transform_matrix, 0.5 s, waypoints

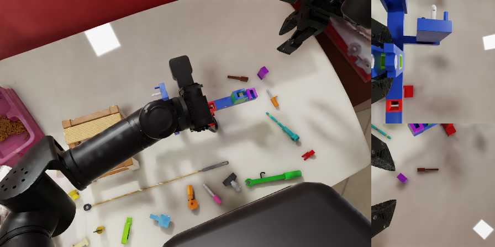R 488 -387 200, 13 22 -97, 86 -52 0, 49. L 388 -50 141, 26 0 -97, -3 -100 -1, 36. Camera 168 29 942, 23 -8 -97, -33 -94 0
right matrix: 0.498 0.857 0.132 0.488 0.828 -0.515 0.220 -0.387 0.257 0.000 -0.967 0.200; gripper: 0.049
left matrix: 0.965 -0.033 0.260 0.388 -0.034 -0.999 0.001 -0.050 0.260 -0.010 -0.966 0.141; gripper: 0.036

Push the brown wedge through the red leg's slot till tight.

right matrix: 0.498 0.857 0.132 0.488 0.828 -0.515 0.221 -0.387 0.257 0.000 -0.966 0.200; gripper: 0.050
left matrix: 0.964 -0.032 0.264 0.386 -0.030 -0.999 -0.012 -0.050 0.265 0.003 -0.964 0.118; gripper: 0.000
